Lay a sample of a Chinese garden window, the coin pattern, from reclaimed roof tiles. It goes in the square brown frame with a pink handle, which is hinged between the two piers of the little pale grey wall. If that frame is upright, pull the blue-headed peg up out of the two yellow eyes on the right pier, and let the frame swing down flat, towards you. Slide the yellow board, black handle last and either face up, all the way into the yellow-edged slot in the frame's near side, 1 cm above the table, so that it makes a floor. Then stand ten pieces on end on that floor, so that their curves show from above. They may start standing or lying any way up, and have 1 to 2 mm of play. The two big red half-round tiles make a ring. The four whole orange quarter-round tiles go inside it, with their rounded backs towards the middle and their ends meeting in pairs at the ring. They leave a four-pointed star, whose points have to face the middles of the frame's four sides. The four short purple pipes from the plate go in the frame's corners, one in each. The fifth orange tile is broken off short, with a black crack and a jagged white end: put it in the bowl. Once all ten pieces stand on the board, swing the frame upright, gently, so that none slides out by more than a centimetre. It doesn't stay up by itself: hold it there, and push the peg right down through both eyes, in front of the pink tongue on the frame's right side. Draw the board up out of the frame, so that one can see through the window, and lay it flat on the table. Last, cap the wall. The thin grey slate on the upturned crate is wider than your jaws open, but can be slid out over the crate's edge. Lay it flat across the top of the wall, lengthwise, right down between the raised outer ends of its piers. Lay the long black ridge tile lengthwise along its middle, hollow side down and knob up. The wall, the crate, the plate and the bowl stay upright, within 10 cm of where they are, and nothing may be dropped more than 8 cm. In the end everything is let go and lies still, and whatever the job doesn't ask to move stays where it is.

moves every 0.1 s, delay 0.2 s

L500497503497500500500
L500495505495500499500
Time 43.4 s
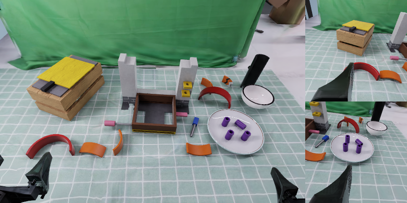C547 R583595293503539592599489501099 L435590293501523597600491501100

L500489511491500499500
L499483517489500499500
L498478524487500501500
L498476530485501502500
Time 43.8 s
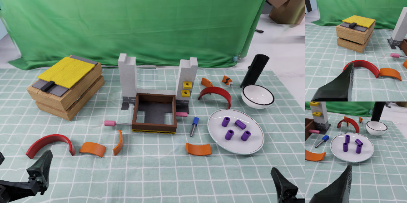C547 R583595293503539592599489501099 L435590294501532595600491502100

L497478535484502504492
L496481538482503505492
L497488527487503504495
L497490528487504504487
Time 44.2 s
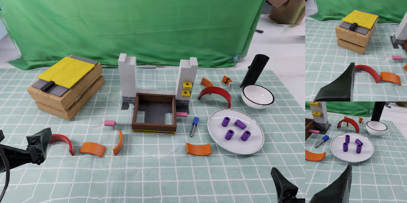C547 R583595293503539592599489501099 L434582304501548588600494503095

L497492532486505505487
L497492531487505504493
L495493533487506505487
L492495536485507506488
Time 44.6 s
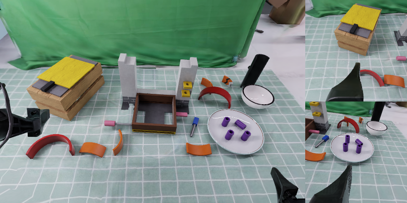C547 R583595293503539592599489501099 L433579313501559580600498500081

L492497533486507505493
L490500534486508505487
L489504535486510504488
L490505534487509504493
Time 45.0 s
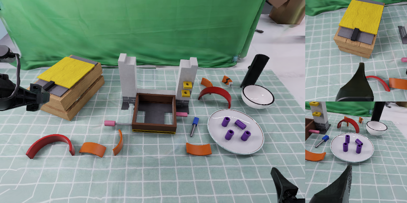C547 R583595293503539592599489501099 L430577326503573568600503492066

L489509534487510502487
L489513534486510501488
L488514532487510501494
L490514527489509500490
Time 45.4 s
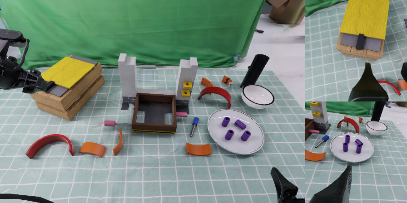C547 R583595293503539592599489501099 L425579337506583556598505481049

L492513520491508499490
L494511516493507499494
L496509513494505499500
L497507510495504499500
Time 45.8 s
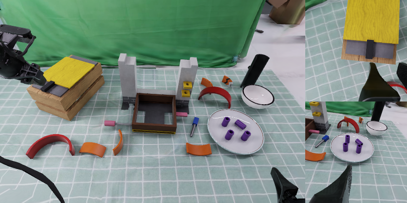C547 R583595293503539592599489501099 L421584345509588546596504473038

L499504507497503499500
L499504505497503499500
L499504505497503499500
L498505505497503499500
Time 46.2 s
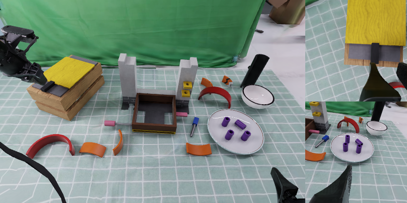C547 R583595293503539592599489501099 L419587349512591540595502468037

L498505506497503499500
L498505505497503498500
L500503503498502498500
L501501501
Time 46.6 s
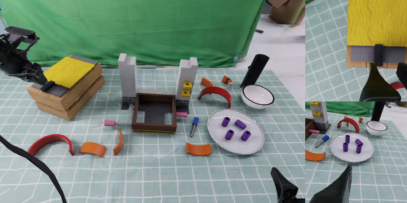C547 R583595293503539592599489501099 L418589351513592537594501465037

L503500501
L503499501
L503499501
L503499501
L502499500
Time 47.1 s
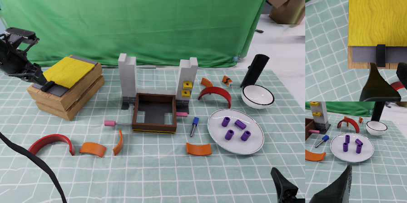C547 R583595293503539592599489501099 L417589351513592536593500464037

hold
hold
hold
hold
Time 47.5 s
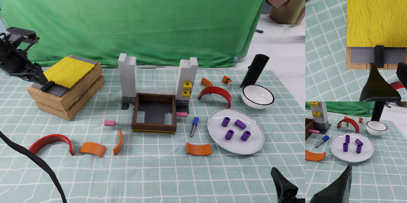C547 R583595293503539592599489501099 L418589352515592536593499464037

L501507503
L502512506
L503514507501500500500
L503514507
L503512507
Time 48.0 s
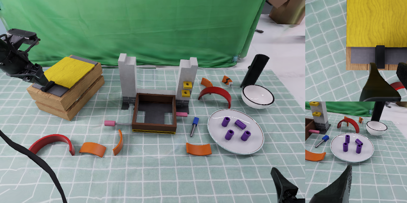C547 R583595293503539592599489501099 L418591352515593535593498464037

L503511507
L503508505
L503508505
L504509505
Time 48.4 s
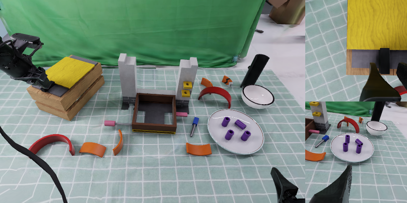C547 R583595293503539592599489501099 L418594353515592535593498464037

L504510505
L504508505
L503505504
L503503503
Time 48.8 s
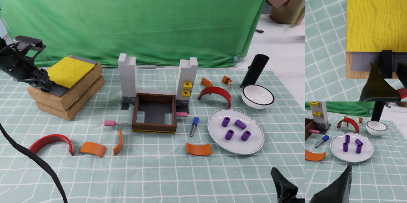C547 R583595293503539592599489501099 L418597354515592535593498464037

L502502502
L502502502
L502502501501501500464
L501501501501500500464
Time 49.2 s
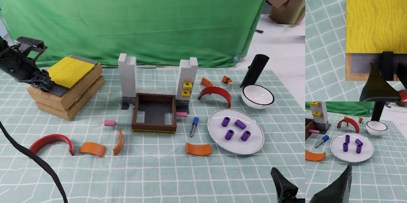C547 R583595293503539592599489501099 L419597355515592536593498464037

L501500500501500500479
L500500500500500500486
L500500500500500500486
L500500500500500500486
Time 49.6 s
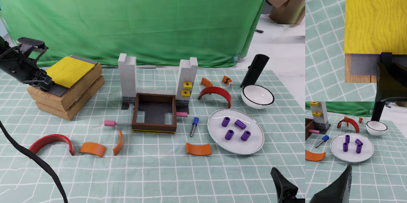C547 R583595293503539592599489501099 L419598355515592536593499464016

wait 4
R501496502497500500500 L500488500
R502493504495501499500 L500477500
R501488510490501499500 L512462496501499500490
R500483515487500499500 L522452491503497500490
R493485522484495498500 L533445484504495500490
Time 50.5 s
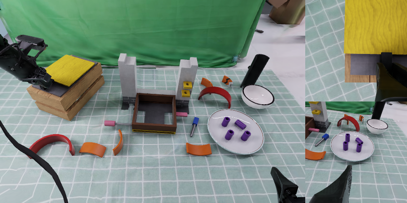C547 R583595294504543590599489502099 L420595356516592536593498464016

R487490526481491497500 L539441479506494500490
R473501527478482497500 L540442474506493499490
R463508527477475497500 L541445471506492498490
R450511524480467499500 L544455465504492497490
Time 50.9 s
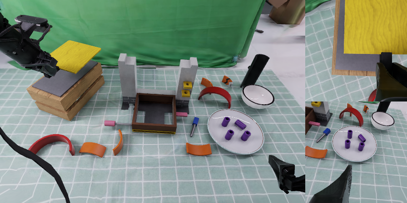C547 R581591299502557582599487507099 L429581353515590540594500466016

R443511521483463501500 L546464461502491496490
R437508520489460504500 L549477457499491495490
R435505521494460506500 L550487456497491494490
R439501522499463508500 L549499455495491495490
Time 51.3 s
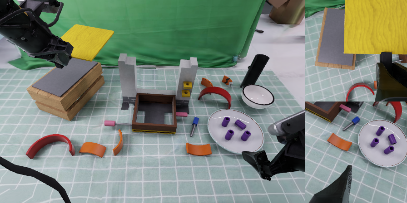C547 R567595307480576562591490541099 L446565343515587547596499473016

R443499522502467509500 L548506455495491495490
R456498518504475508500 L544511453495491496490
R466496515505482507500 L542513452495491497490
R480497509503489505500 L539517451496491498490
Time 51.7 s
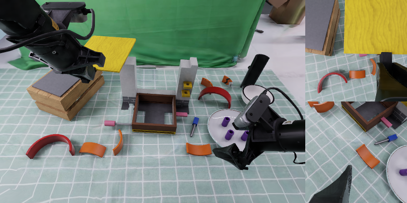C547 R547598313453577543566499575099 L466564329517588544597491479016

R489498504501494503500 L537520452497490498490
R494498501500497502500 L532525458498490499490
R496498501 L529527465499490500490
R496498501 L527529474501490500490
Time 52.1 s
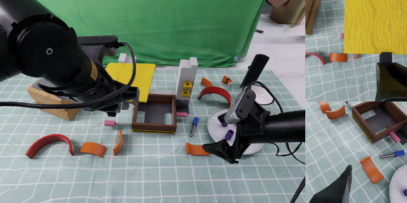C547 R539598316443573539555499583099 L482571311517591539598488487016

R496498501 L526532479502491501490
R497499500 L526542483502492503490
L527550484502492504490
L525556484503493505490
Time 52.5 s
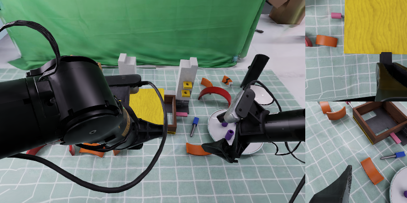C547 R539597316442572538554499584099 L493583298511592537599489497016

L522559483503494505490
L517553484504495505490
L513547485504496504490
L509537491504497503490
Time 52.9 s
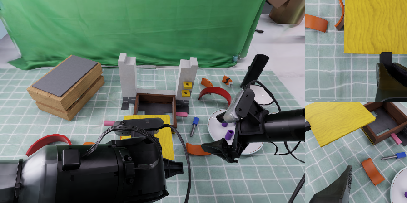C547 R538597316442572538554500584099 L500601291503592538600496503016

L506530496503498502490
L503523504503499501490
L502519509
L501511509
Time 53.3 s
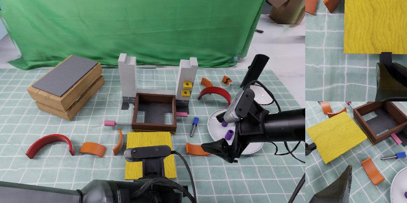C547 R538597316442572538554500584099 L503616286497592539600500507016

L500504508
L499500507
L498499507
L498499506
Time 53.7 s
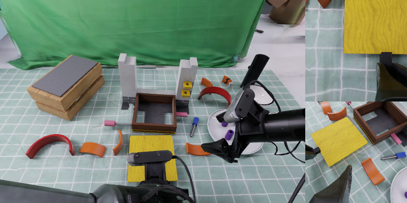C547 R538597316442572538554500584099 L505621286498592540600499505016

L498499506
L498499505
L498499504
L498499502
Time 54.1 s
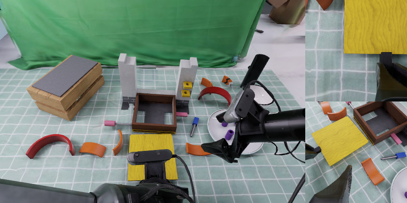C547 R538597316442572538554500584099 L505620287498591541600499506016

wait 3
L500502503
L501504506500500499490
L501504508
L503502508
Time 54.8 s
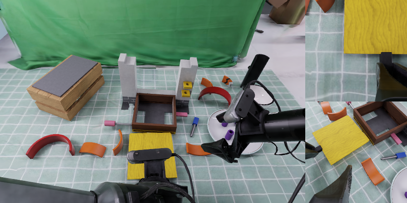C547 R538597316442572538554500584099 L504621289498591541600500506016

L503502506
L503502505
L503502506
L502503506
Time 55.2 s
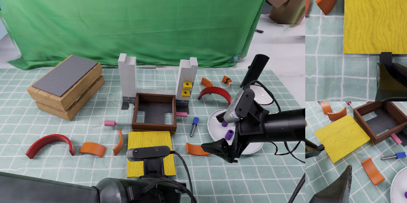C547 R538597316442572538554500584099 L504621290497591542600500507016

L502504505
L502504505
L502504505
L502505505
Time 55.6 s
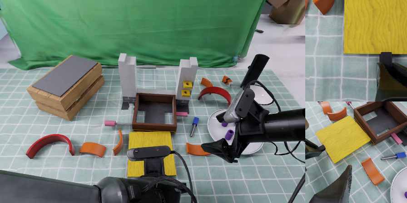C547 R538597316442572538554500584099 L504622290498591541600499506016

L502505505
L502505505
L502505503
L503505500
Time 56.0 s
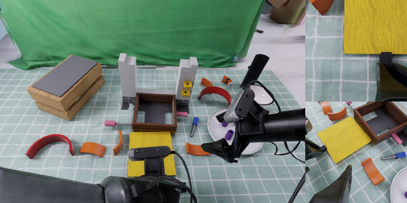C547 R538597316442572538554500584099 L504623291498591541600500506016

L503505499
L502506499
L504504499
L506502499
